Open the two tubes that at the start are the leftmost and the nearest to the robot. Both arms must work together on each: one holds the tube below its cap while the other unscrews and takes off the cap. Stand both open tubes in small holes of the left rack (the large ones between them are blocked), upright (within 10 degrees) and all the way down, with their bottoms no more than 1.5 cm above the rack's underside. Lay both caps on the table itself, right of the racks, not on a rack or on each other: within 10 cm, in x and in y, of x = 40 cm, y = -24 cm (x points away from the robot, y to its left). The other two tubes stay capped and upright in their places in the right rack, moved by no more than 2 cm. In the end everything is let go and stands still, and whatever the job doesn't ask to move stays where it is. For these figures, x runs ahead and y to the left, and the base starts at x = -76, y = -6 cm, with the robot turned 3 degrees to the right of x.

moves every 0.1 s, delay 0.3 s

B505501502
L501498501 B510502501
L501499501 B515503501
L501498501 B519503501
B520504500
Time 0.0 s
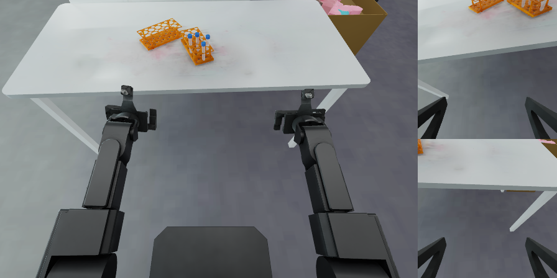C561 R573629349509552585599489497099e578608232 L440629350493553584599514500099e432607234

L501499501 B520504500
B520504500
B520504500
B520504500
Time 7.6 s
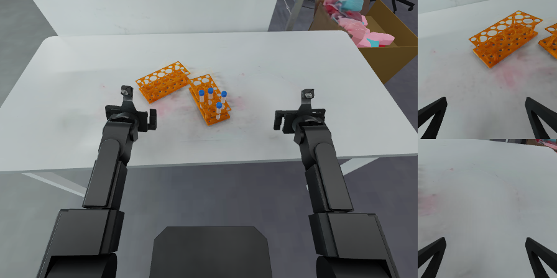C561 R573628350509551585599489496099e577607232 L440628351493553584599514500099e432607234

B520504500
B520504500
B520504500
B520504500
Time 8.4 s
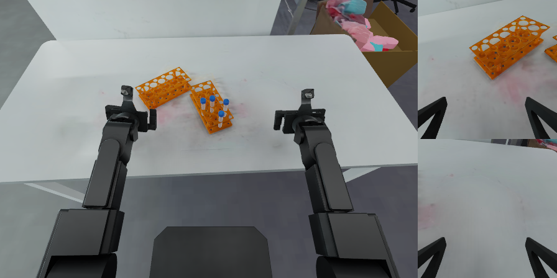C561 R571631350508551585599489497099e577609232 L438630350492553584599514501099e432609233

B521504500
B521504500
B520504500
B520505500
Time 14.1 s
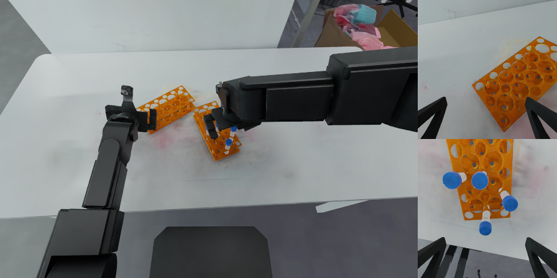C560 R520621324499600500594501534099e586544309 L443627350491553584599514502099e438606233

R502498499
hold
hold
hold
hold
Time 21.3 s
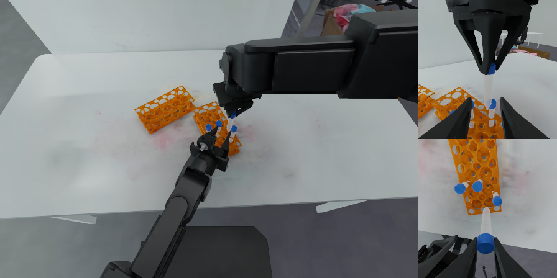C560 R520604330499600500596501528020e586533311 L515610321544501590590499456036e453609213

L505500506501502500500
R501499501 L504500504e495500510
R502499501 L503500502e495499507
hold
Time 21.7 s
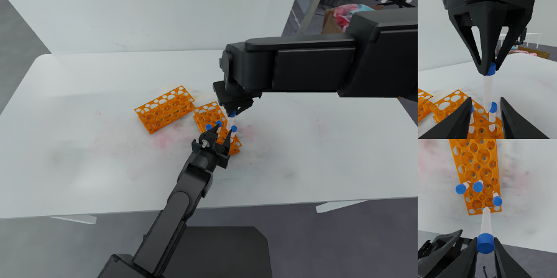C560 R520604330499600500596501528020e586532311 L516610323544501590590500456036e453609215

hold
hold
hold
hold
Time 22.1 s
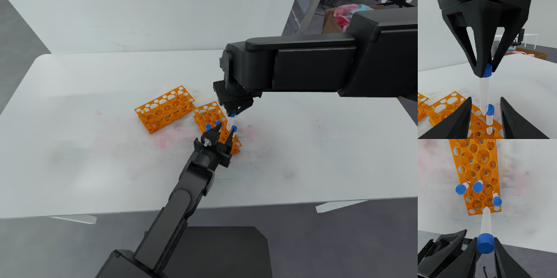C560 R520604330499600500596501528020e586532311 L517610324546500589589500454036e452609217

hold
L503496509
L506493518
L509492521
L510496517
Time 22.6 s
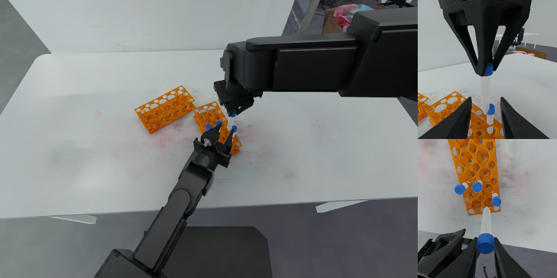C560 R521604330499600500596501528020e587532311 L517610324546501589589500454036e452609218

L510500511
L508500508e501499513
L505498504500499498464e498499510
L506497500501501500464
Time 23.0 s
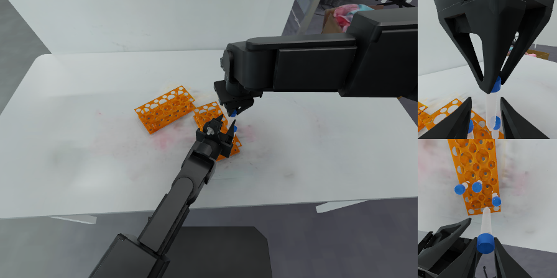C560 R521604330499600500596501528020e587532311 L519609331546500589589502454036e453609225

L500502499499500500478
L498502500499500501488
L498502500500500500488
L498501500500500500488
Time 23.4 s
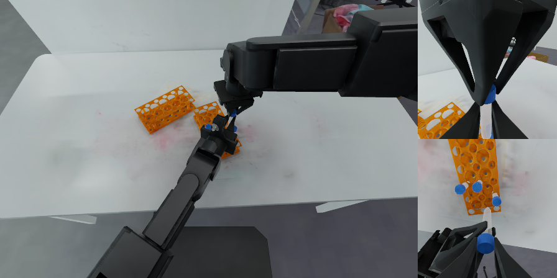C560 R521604330499600500596501528020e587532311 L522608332546499589589500454013e454609228

R499500499500490499490 L498502500
R499500500500480499490 L498502500
R502498500500467498490
R502498500500458498490
R504498500501457497490
R503498500501457497490e493472503 L500502500
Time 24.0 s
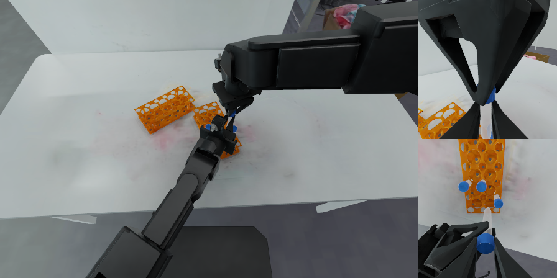C560 R520604330498600499584502554020e587528312 L521608333545499589589500455013e453609228

R503498500500457497490e490474504 L500502499e494499505
R502498502501456496490 L500502499e493498506
R499498502501467497490 L498504500
R498496503501478497490 L497504501
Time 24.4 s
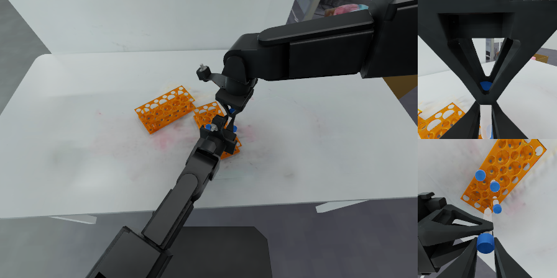C560 R521603330501600499541500591020e588520312 L522608332546498589589499454013e453609228

R499494502501481498490 L498501501
R499495501501482498490 L500497500
R498497500501489498490 L501496500
R497497501501493498490e496501501 L502496499
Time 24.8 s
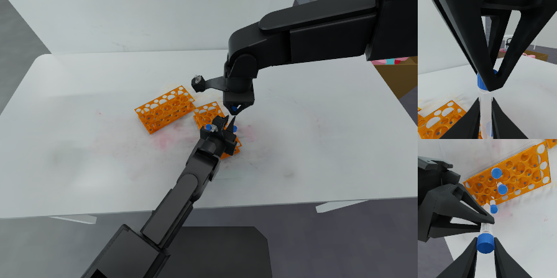C560 R522601330503600500498500600020e585513313 L521609332546500589589500454013e452609229

R497498499500491499490e497502501 L502496499
R494496499500491500490 L501497500e495498506
R496495499500492499490 L501498500e494498506
R495494500500492500490 L502497500
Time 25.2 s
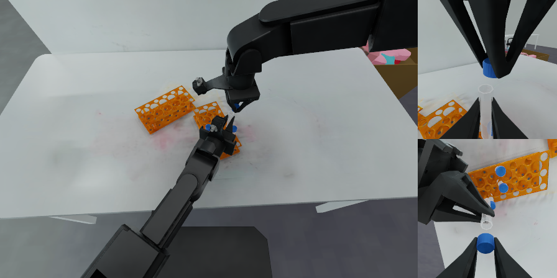C560 R522598331505600501482499598020e585511313 L521610332546500589589500454013e451609229

R495495502501494500490 L501497501
R495498502502497500490 L501497501
R494500500 L501497501
R494500499 L502497500
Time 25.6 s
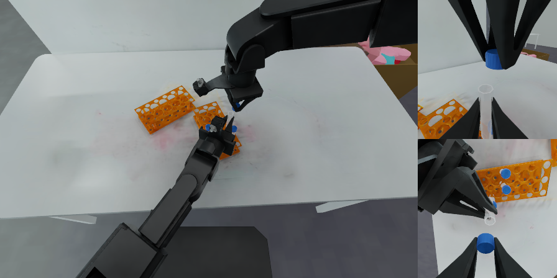C560 R523597330505600500473501596020e585510313 L520610332546501589589500454013e450608230

R494500498 L502498500
R494500498
R495500498
R497500498
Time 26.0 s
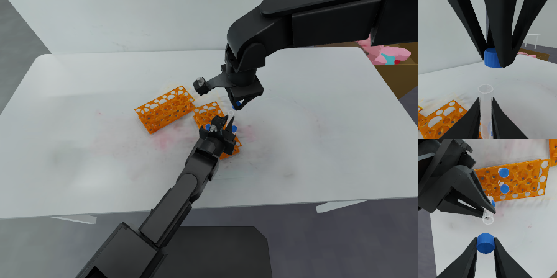C560 R523596331505600501472500596020e584509313 L521610332546500589589500454013e450608231

hold
hold
hold
R506500502500503500490 L491500502500497500490
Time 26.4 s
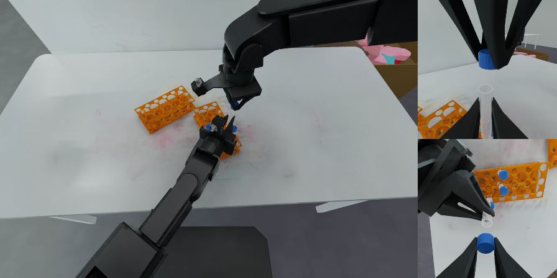C560 R522596331505600502471500596020e584509313 L521609332546500589589500454013e450608231

R512500504500507500490 L483500504500494500490
R524502507499511500490 L472500505499491500490
R534504509498515500490 L462502507499488500490
R530505507499512500490 L470505503499491501490
R528510506499511500490 L470508502498492501490
R530515507499514500490 L464506504498489501490
